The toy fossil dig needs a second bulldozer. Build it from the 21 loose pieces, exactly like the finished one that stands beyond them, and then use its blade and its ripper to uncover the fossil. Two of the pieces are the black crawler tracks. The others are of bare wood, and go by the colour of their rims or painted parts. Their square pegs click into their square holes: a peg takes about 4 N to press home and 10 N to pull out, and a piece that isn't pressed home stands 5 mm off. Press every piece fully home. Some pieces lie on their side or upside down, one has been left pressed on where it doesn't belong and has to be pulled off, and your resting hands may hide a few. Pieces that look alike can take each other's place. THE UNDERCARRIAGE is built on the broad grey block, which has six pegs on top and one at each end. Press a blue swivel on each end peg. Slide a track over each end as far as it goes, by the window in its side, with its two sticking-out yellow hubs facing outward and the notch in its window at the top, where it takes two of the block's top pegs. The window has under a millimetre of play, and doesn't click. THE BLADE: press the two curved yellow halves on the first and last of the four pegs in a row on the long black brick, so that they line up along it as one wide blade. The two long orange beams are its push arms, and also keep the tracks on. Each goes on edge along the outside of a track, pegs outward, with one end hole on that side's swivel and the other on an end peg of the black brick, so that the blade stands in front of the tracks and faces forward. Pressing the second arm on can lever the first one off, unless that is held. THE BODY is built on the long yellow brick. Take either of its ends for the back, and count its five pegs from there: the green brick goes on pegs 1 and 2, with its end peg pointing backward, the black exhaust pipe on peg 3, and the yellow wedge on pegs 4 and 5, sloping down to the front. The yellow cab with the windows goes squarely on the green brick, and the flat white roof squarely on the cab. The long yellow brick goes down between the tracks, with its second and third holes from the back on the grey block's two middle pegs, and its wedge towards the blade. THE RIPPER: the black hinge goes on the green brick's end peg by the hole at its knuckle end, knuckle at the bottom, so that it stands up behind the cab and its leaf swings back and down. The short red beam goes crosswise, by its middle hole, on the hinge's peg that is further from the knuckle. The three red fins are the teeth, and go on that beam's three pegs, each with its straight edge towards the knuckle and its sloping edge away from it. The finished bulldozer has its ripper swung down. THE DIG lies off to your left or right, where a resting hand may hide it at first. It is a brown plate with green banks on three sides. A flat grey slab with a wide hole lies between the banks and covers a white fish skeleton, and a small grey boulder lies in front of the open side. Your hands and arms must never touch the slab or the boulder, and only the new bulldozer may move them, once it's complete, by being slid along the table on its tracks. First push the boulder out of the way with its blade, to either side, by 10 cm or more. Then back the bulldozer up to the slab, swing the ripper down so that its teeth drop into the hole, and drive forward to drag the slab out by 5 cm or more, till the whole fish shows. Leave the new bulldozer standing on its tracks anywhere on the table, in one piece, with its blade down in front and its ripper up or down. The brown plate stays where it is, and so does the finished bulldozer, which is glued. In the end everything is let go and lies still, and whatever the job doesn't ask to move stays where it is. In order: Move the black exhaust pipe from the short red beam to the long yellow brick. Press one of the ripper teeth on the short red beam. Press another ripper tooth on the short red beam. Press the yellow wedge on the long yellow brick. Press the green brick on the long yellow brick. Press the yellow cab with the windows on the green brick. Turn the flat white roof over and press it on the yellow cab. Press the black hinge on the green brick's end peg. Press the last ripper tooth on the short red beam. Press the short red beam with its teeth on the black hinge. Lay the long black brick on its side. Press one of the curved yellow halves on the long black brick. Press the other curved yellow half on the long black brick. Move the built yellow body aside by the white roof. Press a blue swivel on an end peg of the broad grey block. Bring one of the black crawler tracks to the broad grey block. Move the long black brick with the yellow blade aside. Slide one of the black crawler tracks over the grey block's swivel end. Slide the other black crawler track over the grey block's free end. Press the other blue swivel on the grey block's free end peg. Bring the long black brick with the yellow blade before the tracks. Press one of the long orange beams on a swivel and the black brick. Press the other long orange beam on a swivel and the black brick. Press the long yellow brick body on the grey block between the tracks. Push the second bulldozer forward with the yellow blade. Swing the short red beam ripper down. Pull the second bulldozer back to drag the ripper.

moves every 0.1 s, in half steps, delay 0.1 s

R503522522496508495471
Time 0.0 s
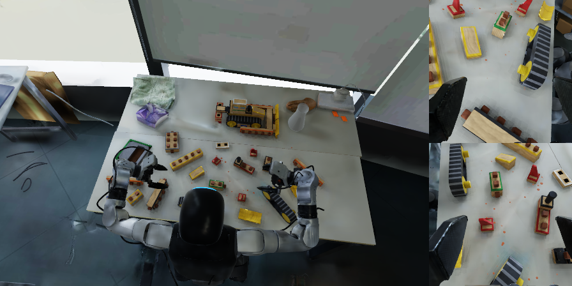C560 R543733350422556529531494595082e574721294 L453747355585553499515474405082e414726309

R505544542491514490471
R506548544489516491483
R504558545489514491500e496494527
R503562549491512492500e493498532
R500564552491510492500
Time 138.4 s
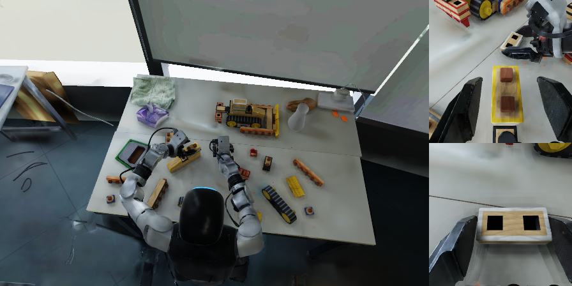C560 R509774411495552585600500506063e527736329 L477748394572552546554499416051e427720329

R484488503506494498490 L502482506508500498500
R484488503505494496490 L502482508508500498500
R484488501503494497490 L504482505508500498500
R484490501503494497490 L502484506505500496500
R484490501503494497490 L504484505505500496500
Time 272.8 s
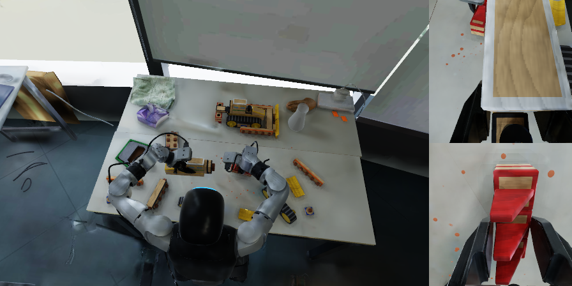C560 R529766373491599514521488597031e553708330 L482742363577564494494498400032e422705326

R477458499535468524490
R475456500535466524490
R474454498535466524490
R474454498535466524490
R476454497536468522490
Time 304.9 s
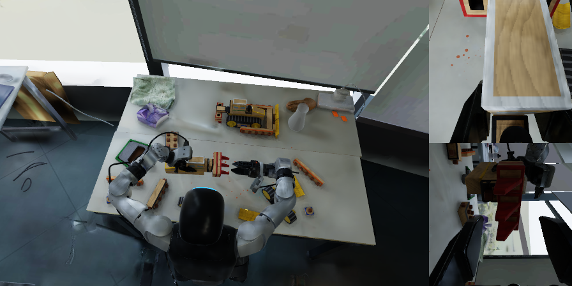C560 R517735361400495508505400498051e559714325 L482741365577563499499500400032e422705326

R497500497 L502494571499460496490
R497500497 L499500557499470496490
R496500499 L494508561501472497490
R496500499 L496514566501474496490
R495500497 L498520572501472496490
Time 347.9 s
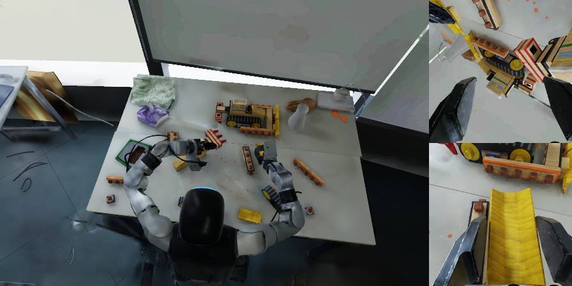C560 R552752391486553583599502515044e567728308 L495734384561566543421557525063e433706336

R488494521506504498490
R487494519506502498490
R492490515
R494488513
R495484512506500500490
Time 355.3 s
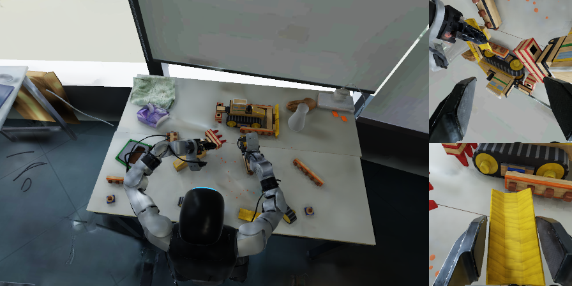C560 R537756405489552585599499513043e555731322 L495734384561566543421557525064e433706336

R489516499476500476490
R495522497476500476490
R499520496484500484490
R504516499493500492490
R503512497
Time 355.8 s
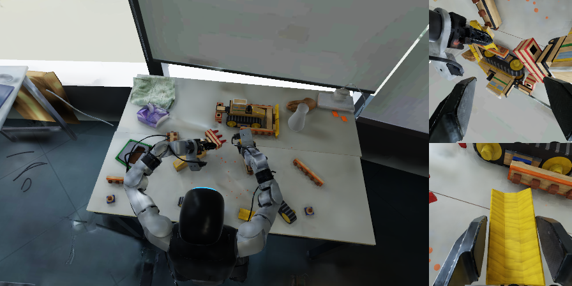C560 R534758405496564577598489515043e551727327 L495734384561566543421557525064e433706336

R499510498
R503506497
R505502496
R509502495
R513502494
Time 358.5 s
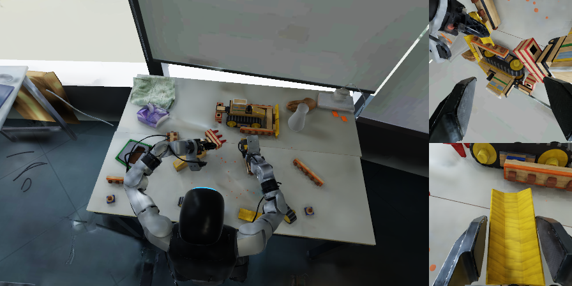C560 R537761403488553584599502513043e556733320 L495734384561566543421557525064e433706336

R503544484489500497490
R505558475484500495490
R507570468476500491490
R508578460476500491490
R510588453475500493490
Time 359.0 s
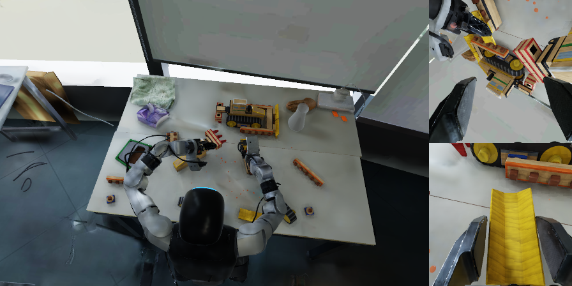C560 R537762403488552584599502513043e555734320 L495734384561566543421557525064e433706336

R509584455473500496490
R509582457467500496490
R507560470475500495490
R507540481486500494490
R503518491494500496490
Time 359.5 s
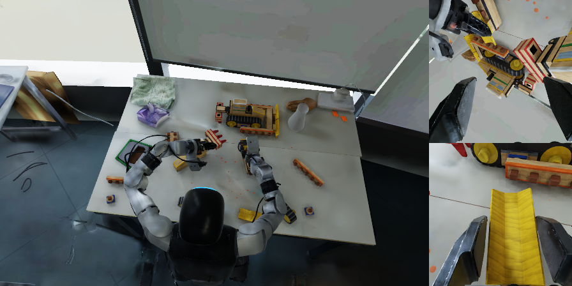C560 R537762403487552584599503513043e555734320 L495734384561566543421557525064e433706336

R500498500501500497490
R500498500
R501496502501500497490
hold
hold
hold
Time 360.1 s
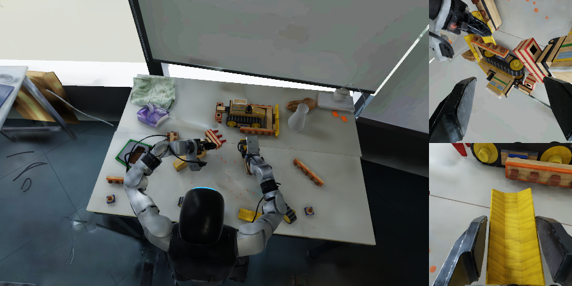C560 R537762403488552584599502513043e555734320 L495734384561566543421557525064e433706336

hold
R502498499502500499521
R502498499502500499521
R500498500502500499518
hold
hold
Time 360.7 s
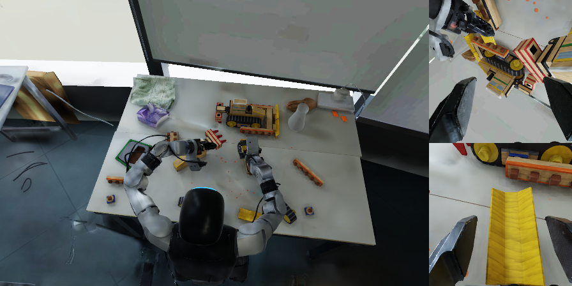C560 R537762403488552584599502513063e555734320 L495734384561566543421557525064e433706336

hold
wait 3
R502484499
R502470499
R501462489496486499500
R500460479495470497500
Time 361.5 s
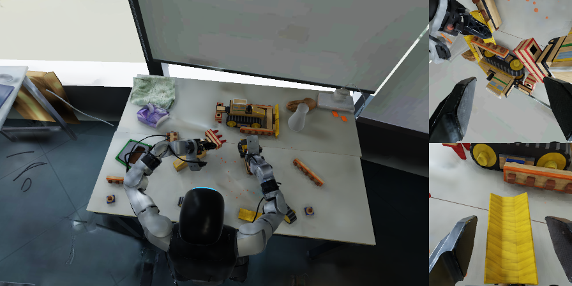C560 R538759403488552585599500514063e557733319 L495734384561566543421557525064e433706336

R502466453492460496500
R499478433490458495500
R497486419491460497500
R498492415492464496500
R497492425496470499500
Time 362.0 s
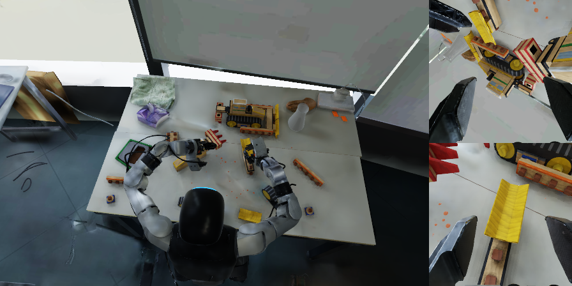C560 R540753391470557576592496539063e566725313 L495734384561566543421557525064e433706336

R498486429498472501500
R500486429498474501500
R506488427498476501500
R503488425498474501500
R503490425501474502500
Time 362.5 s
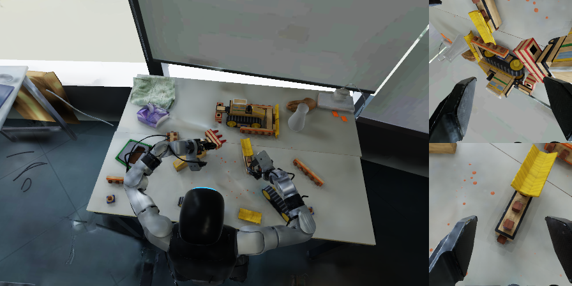C560 R542754373457562566582496557063e573719299 L495734384561566543421557525064e433706336

R505488429503476501500
R503488430503476501500
R503486432504476501500
R503486436504478501500
R499482439506476500500e493450465
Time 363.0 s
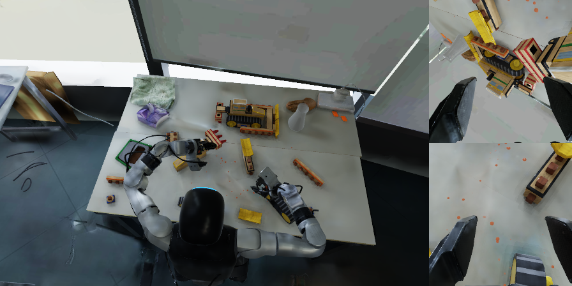C560 R544757354447566554570499571063e575709286 L495734384561566543421557525064e433706336

R499478444508474499500e495488453
R501478451512472498500
R506488448511472494500
R510510432499472492500
R510514432498474492500
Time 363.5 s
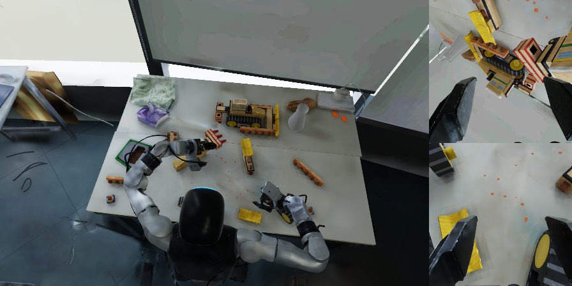C560 R543756339437565543555498583063e574706276 L495734384561566543421557525064e433706336

R507516443498474492500
R504518453496478493500
R502518460494482496500
R505518465492488496500
R506516473493492498500
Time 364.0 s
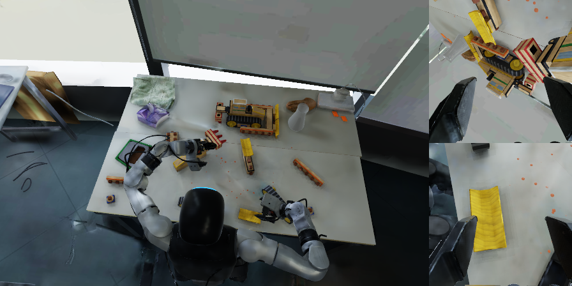C560 R542758328433568530537495593063e573708271 L495734384561566543421557525064e433706336

R504518480493492498500
R503518484493492498500
R501520485493490498500
R501520483493490498500
R500520481491488497500
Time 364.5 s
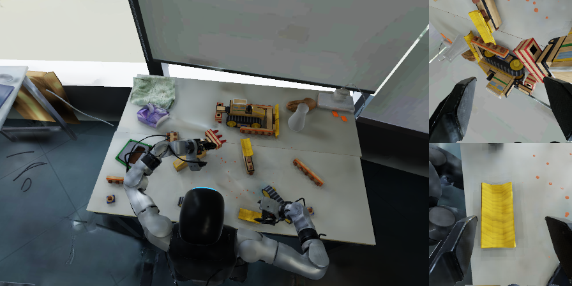C560 R541760325432569523528495596063e574708272 L495734384561566543421557525064e433706336

R501518485491492499500
R505514490493498498500
R508510491494504500500
R508508493494506500500
R509506495496506499500
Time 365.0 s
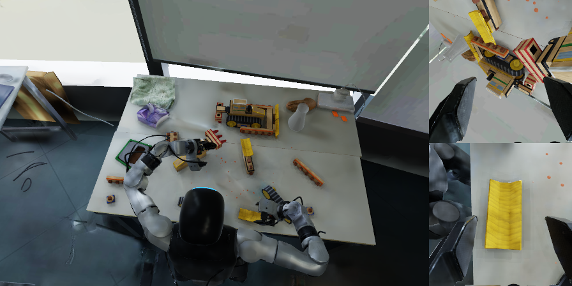C560 R540762324431571517521497598063e574708274 L495734384561566543421557525064e433706336

R507506496496504499500
R507506496496504499500
R507506496496504499500
R506506494494504500500
R506506494494504502500
R506506494494504502500
R507506496496506501500
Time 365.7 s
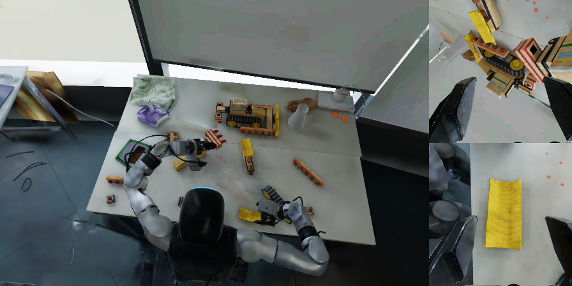C560 R540762324431571517521497598063e574708274 L495734384561566543421557525064e433706336

R507506496496506499500
R509506495496506499500
R507506496496506499500
R507506496494506500500
R507506496494504500500
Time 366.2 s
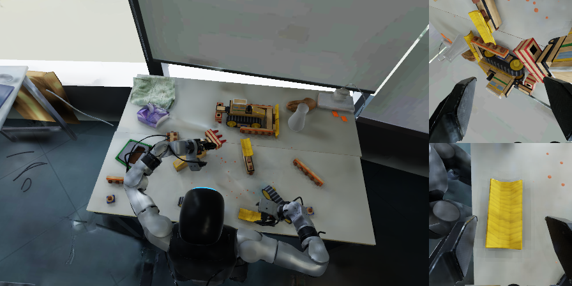C560 R540762323431571517521497598063e574708274 L495734384561566543421557525064e433706336

R513510487492508501500
R517514480488512502500
R512518484488512502500
R504518494491508499500
R493524498493506498500
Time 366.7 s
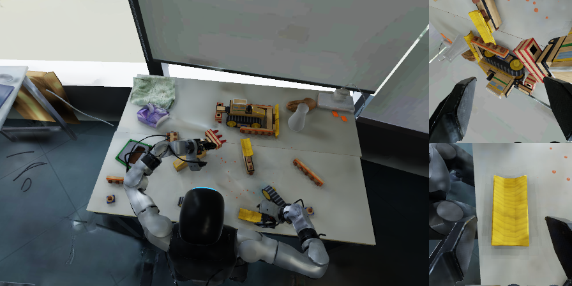C560 R541763322431571517524500597063e574708273 L495734384561566543421557525064e433706336

R486530496494506500500
R482534495494506500500
R481538493492506501500
R485534492491506499500
R488532489489504499500
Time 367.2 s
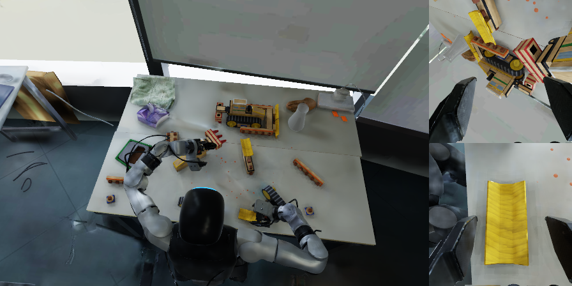C560 R536767324432571519525498597063e575709276 L495734384561566543421557525064e433706336

R496526487489504499500
R498522488492504501500
R502516487492504501500
R503512491494504500500
R505510490493504498460
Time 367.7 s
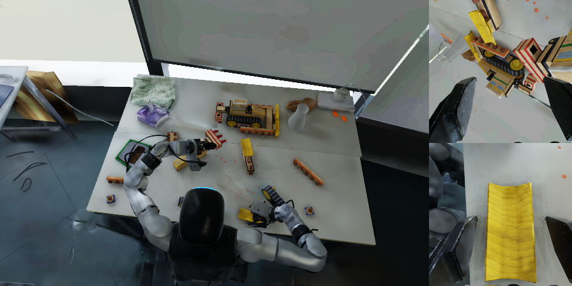C560 R534770324432571518525500597063e575711278 L495734384561566543421557525064e433706336

R505510490493504498460
R506508492494504500460
R506508492494504500460
R506508492494504500460
R508508491494504500460
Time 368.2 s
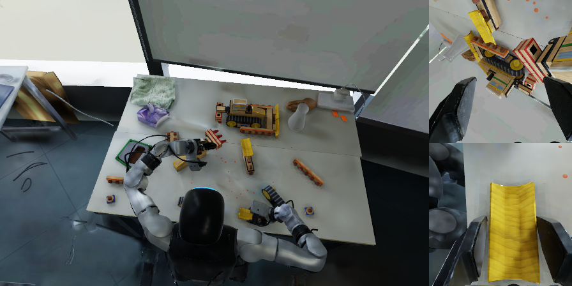C560 R534770324432571518525500597043e575711278 L495734384561566543421557525064e433706336

R508508491494504500490
R508508491494504500490
R506508494494504500490
R506508494494504500490
R508494493494504500490
R508480491494506500490
R505436496496506499490
R500398506
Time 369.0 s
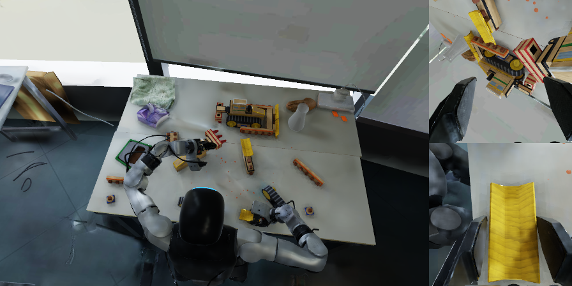C560 R535769322433572516525503597043e575709277 L495734384561566543421557525064e433706336

R501374516
R503366522506502500490
R503414510
R503460503
R504492499495504504490
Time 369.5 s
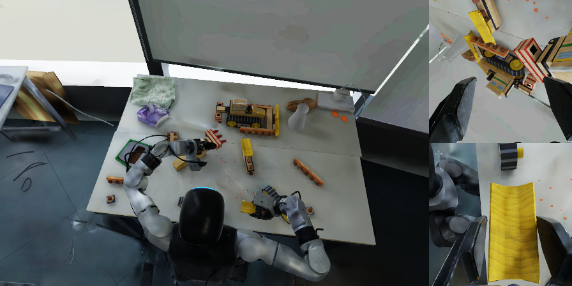C560 R534747324433572517524500597043e573704271 L495734384561566543421557525064e433706336

R506500498495506504490
R506502498495506504490
R506502498497506503490
R506502498497506503490
R506502498494506502490
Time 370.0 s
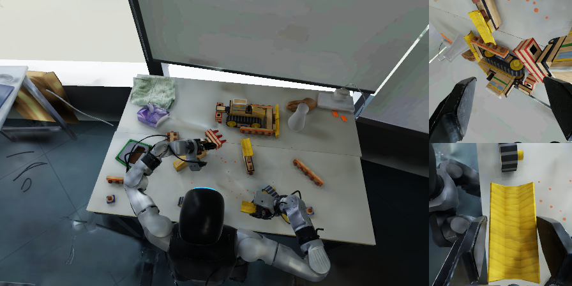C560 R534746324432572517525500597043e573704270 L495734384561566543421557525064e433706336

R506502498494504502490
R506504500494504502490
R506504498495506504490
R506504498495506504490
R506502500497506503490
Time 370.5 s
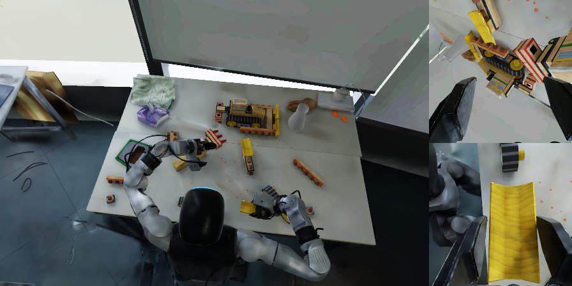C560 R534746323432572516524500597043e573704271 L495734384561566543421557525064e433706336

R506502500494506502490
R506504500494506502490
R509504501496508501490e499500498
R511502509497512503490e499502498
R518502517499516504490e499506498
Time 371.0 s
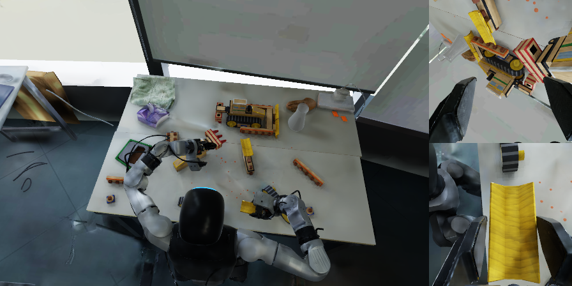C560 R534746324433572517524500597043e573704271 L495734384561566543421557525064e433706336

R526502527501522504490e502512499
R534502535502528506490e502516499
R541504543502534508490e503520501
R548506550502538508490e501522504
R551506555503542510490e502526508
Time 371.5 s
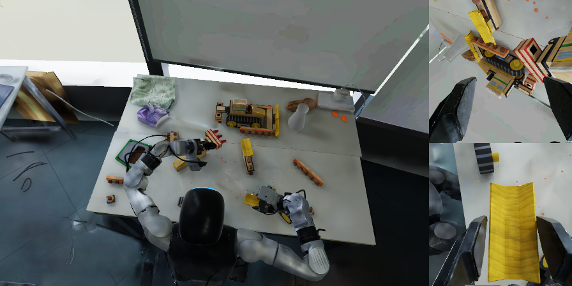C560 R539745331434569531537494593043e573708271 L495734384561566543421557525064e433706336

R556506557502544512490e503530510
R561508560502546514490e502532514
R564510561501546516490e502534518
R565514563500546519490e504534524
R565518563498546520490e502534531
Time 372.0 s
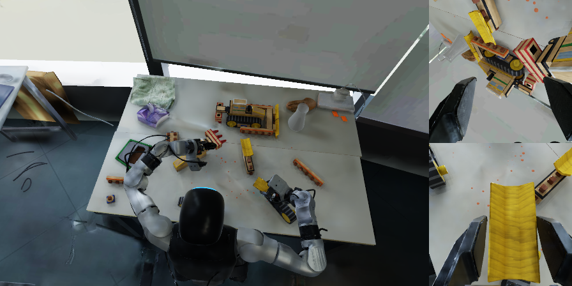C560 R549743346441560554562490578043e574715275 L495734384561566543421557525064e433706336

R563522564494546521490e501532535
R556526564492544521490e500532540
R550528564490542520490e498528547
R543532562488538521490e498526551
R536534560485534519490e495520556
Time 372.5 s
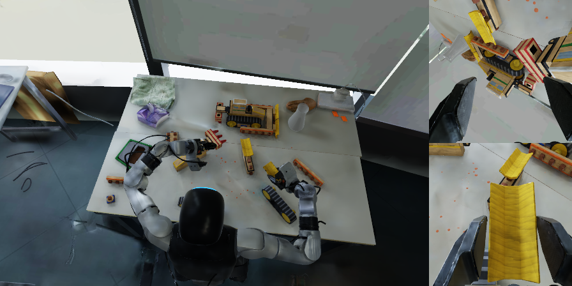C560 R559744363452551572583498556043e574722285 L495734384561566543421557525064e433706336

R528536560483532518490e492514559
R521534558480528515490e491508564
R512532557479526513490e487502565
R507530554478522509490e485494566
R503526549477520505490e485488564
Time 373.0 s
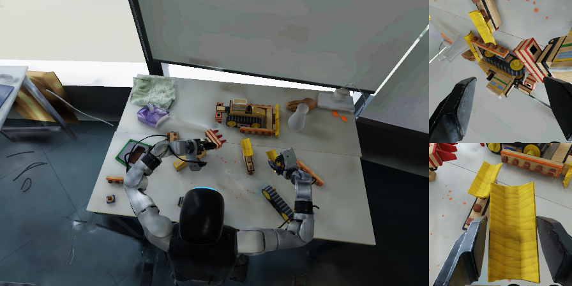C560 R562746379462551577591510539043e572725299 L495734384561566543421557525064e433706336

R498520547476518504490e482482562
R497516543477516501490e479476559
R497510537478516497490e478472555
R498504532479514494490e478468549
R498498528480514492490e477466545
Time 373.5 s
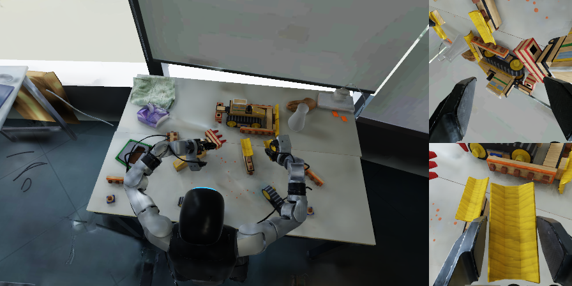C560 R560745391470560574595512528043e568720313 L495734384561566543421557525064e433706336

R501492523482514491490e477464541
R502490518484514488490e478464535
R504486513486512490490e480464530
R505484509488512489490e481464525
R508484506489512491490e483468520
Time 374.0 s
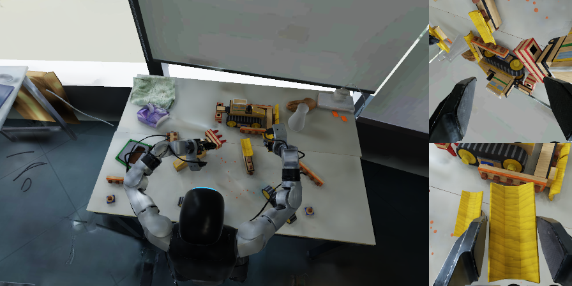C560 R559740397482568571598506520043e563712322 L495734384561566543421557525064e433706336

R506486504491510492490e484472516
R507490502491508492490e485478513
R508494499494506494490e490482509
R506496498495506497490e494488506
R507500496496504499490e497494503
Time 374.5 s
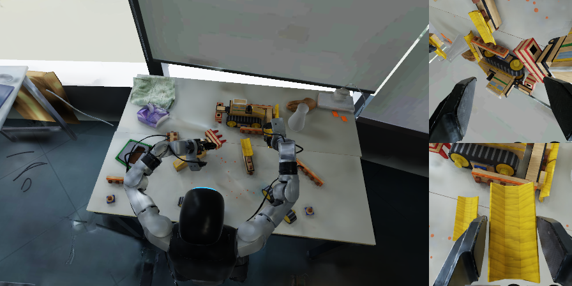C560 R559736399489571570599500515043e560707325 L495734384561566543421557525064e433706336

R505502496
hold
hold
hold
hold
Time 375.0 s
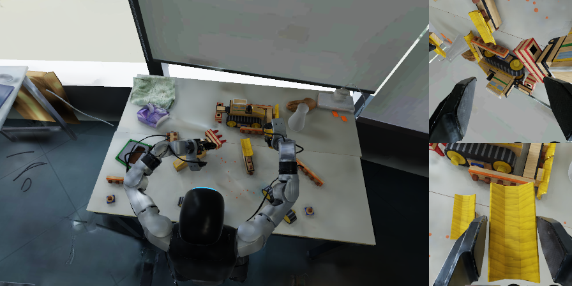C560 R560736398490572569599500514043e560707325 L495734384561566543421557525064e433706336

hold
hold
R493522479
R487542460
R480532462
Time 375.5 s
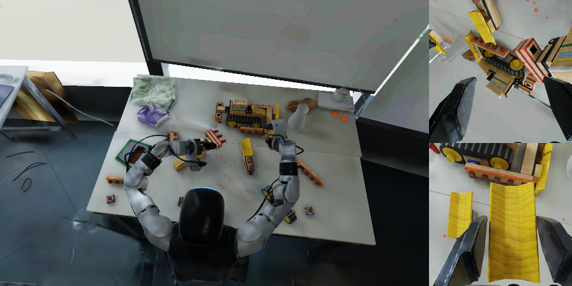C560 R561740396492573567599499512043e561708324 L495734384561566543421557525064e433706336

R473516467507496502490
R479518467507498502490
R481526462
R485506480505498503490
R489502485
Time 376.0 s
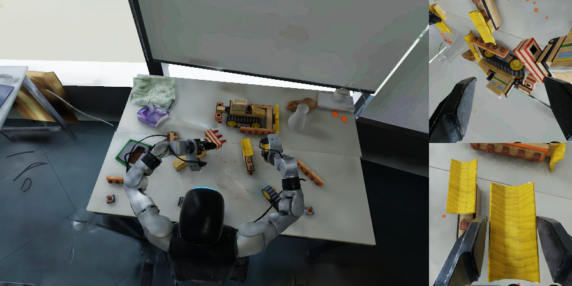C560 R557749387491574567599499513043e566719316 L495734384561566543421557525064e433706336

R493508483
R491514480
R493508485e512502477
R494504487e512500479
R494508487
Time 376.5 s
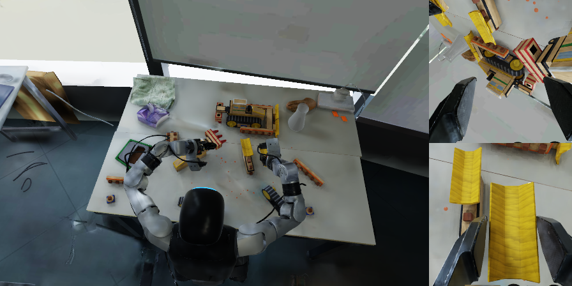C560 R556751384492573568599499513043e568722313 L495734384561566543421557525064e433706336

R489512487
R494506489
R496502493
R499500496
hold
